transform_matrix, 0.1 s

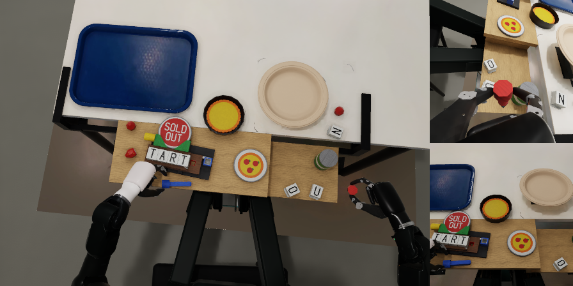R 371 -328 119, 18 71 -68, 96 2 27, 26, tips 0 102 181, 1 142 180, -8 100 123, -30 101 120, -51 110 120. L 347 230 43, -4 -63 -78, 100 -3 -3, 40, tips 12 105 185, 12 158 185, 14 106 127, 37 110 123, 59 116 121. Camera 226 54 1233, 22 2 -98, 9 -100 0
right matrix: -0.199 0.964 0.177 0.371 0.705 0.016 0.709 -0.328 0.680 0.265 -0.683 0.119; gripper: 0.026; thumb: 0.000 0.102 0.181; index: 0.001 0.142 0.180; middle: -0.008 0.100 0.123; ring: -0.030 0.101 0.120; little: -0.051 0.110 0.120
left matrix: 0.006 0.999 -0.040 0.347 0.779 -0.029 -0.627 0.230 -0.627 -0.027 -0.778 0.043; gripper: 0.040; thumb: 0.012 0.105 0.185; index: 0.012 0.158 0.185; middle: 0.014 0.106 0.127; ring: 0.037 0.110 0.123; little: 0.059 0.116 0.121

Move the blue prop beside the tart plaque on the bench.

right matrix: -0.198 0.964 0.175 0.371 0.705 0.016 0.709 -0.328 0.681 0.264 -0.683 0.119; gripper: 0.009
left matrix: -0.025 1.000 -0.018 0.346 0.830 0.011 -0.558 0.228 -0.557 -0.029 -0.830 0.040; gripper: 0.046; thumb: 0.012 0.106 0.185
